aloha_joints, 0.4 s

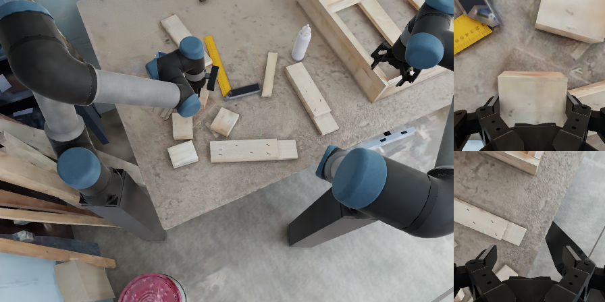R joints -204 -117 116 -89 -90 17, 325 -472 318, 0 1 -100, -66 -75 0, 85. L joints -237 -76 122 -136 -90 42, 373 149 65, 0 0 -100, -99 16 0, 74. Camera -309 20 1135, 39 0 -92, 5 -100 2
[-4.132, -1.323, 2.124, -2.370, -1.571, 0.737, 0.88, -3.554, -2.048, 2.029, -1.546, -1.569, 0.301, 1.00]

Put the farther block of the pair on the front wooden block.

[-4.265, -1.295, 2.078, -2.355, -1.572, 0.911, 0.41, -3.554, -2.048, 2.029, -1.546, -1.569, 0.301, 1.00]
